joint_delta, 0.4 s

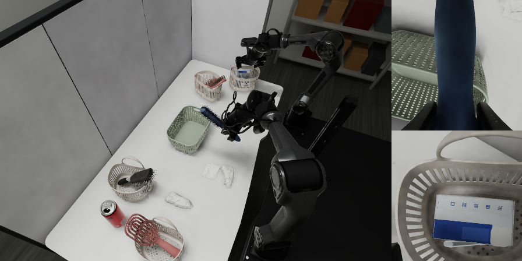R joints -11 83 -55 -32 48 63, 304 -450 162, 27 -43 -86, -86 -52 -1, 82. L joints -58 92 -77 23 62 101, 253 27 222, 42 -9 -90, -16 97 -17, 23. Camera 137 558 897, 25 -56 -79, -91 -41 0

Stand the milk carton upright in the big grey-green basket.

R500500500500500500501 L472491499575508513477
